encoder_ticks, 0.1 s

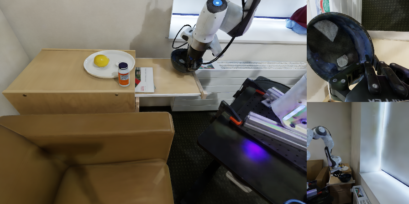R joints 24 34 -30 -134 -98 185 47, 462 -16 57, 24 -20 -95, -73 61 -31, 10. Camera 102 619 503, 48 -51 -71, -68 -73 6
2322,2436,1706,519,930,4148,2586,10

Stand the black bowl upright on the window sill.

2328,2320,1700,415,1155,4100,2320,0
